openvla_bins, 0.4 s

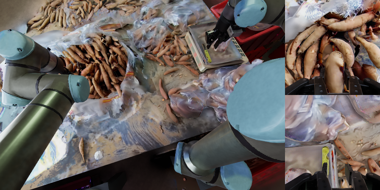R 367 -259 696, 1 40 92, -99 11 -4, 36. L -367 -113 641, -13 4 99, -81 -58 -8, 38. Camera 1536, -1 -39 -92

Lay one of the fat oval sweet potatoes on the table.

128 128 128 128 128 128 106 162 176 104 119 127 104 1
